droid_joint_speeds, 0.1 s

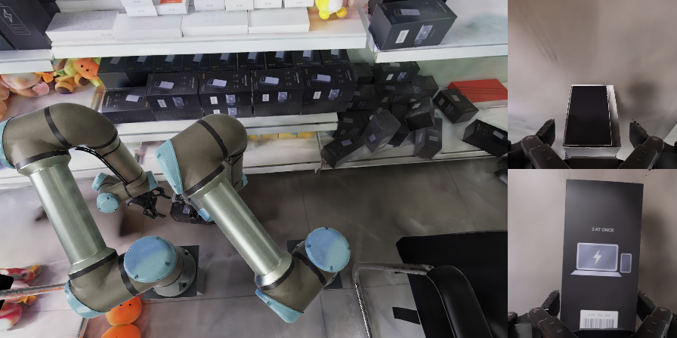R joints 130 -31 114 -176 -88 137, 306 212 75, 2 6 -100, 99 -12 1, 88. L joints 115 -29 119 -151 -126 134, 330 354 89, -11 -70 -71, 99 -16 0, 87. Camera -156 -36 1267, 49 -2 -87, -5 -100 -1

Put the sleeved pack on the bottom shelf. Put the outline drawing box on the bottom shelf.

[-0.19, 0.02, 0.26, -0.44, 0.18, -0.13, 0.00, -0.05, 0.02, 0.05, -0.10, -0.03, -0.06, 0.01]
